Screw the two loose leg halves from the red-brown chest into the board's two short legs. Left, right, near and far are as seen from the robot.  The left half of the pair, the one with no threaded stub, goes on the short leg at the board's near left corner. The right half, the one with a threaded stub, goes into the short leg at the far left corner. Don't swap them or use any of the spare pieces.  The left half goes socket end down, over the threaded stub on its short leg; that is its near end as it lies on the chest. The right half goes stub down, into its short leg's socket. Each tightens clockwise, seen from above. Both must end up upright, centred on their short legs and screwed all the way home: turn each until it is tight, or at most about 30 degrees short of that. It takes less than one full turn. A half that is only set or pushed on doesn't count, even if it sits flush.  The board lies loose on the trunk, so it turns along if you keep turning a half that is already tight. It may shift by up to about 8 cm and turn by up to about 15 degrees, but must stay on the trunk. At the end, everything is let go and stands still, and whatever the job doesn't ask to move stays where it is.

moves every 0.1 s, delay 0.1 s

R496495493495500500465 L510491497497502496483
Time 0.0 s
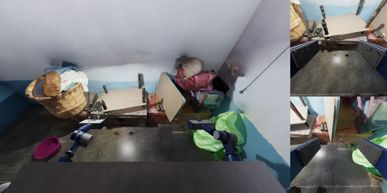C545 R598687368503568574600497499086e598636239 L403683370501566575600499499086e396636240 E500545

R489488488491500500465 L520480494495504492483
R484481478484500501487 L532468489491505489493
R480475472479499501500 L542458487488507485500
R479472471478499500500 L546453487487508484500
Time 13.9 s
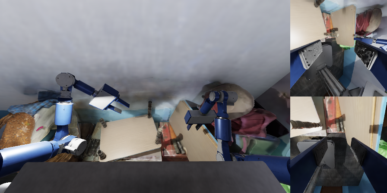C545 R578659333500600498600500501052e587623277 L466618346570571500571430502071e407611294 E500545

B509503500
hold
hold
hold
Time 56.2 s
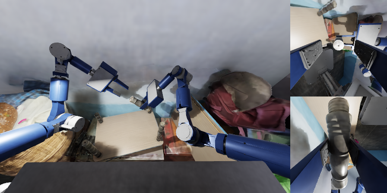C545 R495627354443582499500499400036e540587287 L471599358571571500571429498069e411594306 E500545

L515515491508509499500
L519519489512512499500
L521522490509509499500
L522522493505506499500
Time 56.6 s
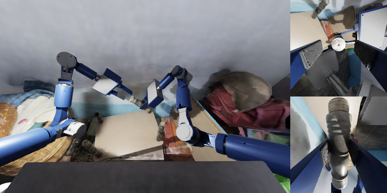C545 R495627354443582499500499400036e540587287 L478606354572569500568430479069e413600303 E500545

L519519497502503500500
L516516500
L514513500
L511511499
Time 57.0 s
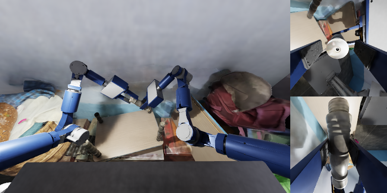C545 R495627354443582499500499400036e540587287 L486613353572569499567430475069e415604300 E500545

L506507500
L503504500
L502501500
hold
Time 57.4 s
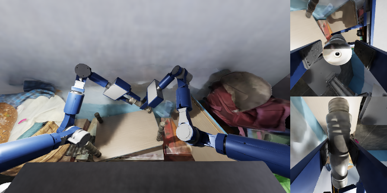C545 R495627354443582499500499400036e540587287 L488615353572569499567430475069e416605299 E500545

hold
hold
L500501500500500500460
L500501500500500500460
L500500501500500500460
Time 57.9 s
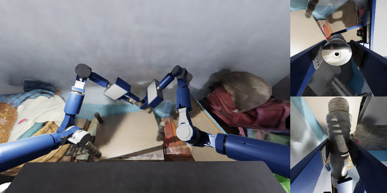C545 R495627354443582499500499400036e540587287 L487615353572569500567430475039e417605299 E500545

L500500500500500500462
L500500500500500500462
L500501500500500500462
hold
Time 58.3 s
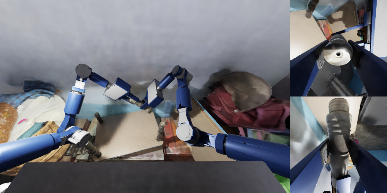C545 R495627354443582499500499400036e540587287 L488615353572569499567430475039e417605299 E500545

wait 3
R500500500500500500537
R500500500500500500537
R500500500500500500526
hold
hold
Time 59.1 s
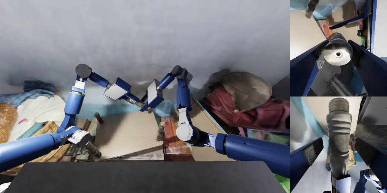C545 R495627354443582499500499400072e541587287 L488615353572569499567430475039e416604300 E500545

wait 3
R505492500 L490491500
R511484500 L479481500
R516478501 L465492506492491505490
R518475501 L453506512483482510490
R515478500 L451515514481478512490
